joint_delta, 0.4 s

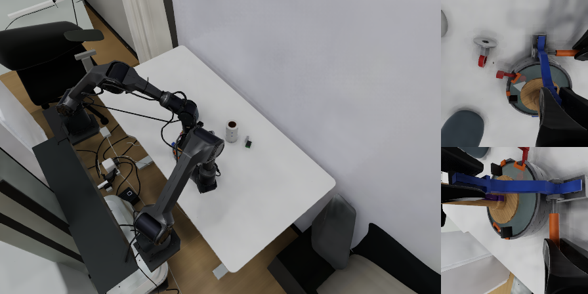R joints 14 146 -44 -58 -52 63, 265 -75 30, 13 74 -66, 18 -67 -71, 9. L joints -45 139 -99 4 55 25, 317 -25 109, 1 2 -100, -96 -28 -1, 13. Camera -2 -611 1095, 34 43 -84, 78 -62 0

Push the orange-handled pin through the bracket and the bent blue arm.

R501502470494506516491 L501502499492502505487
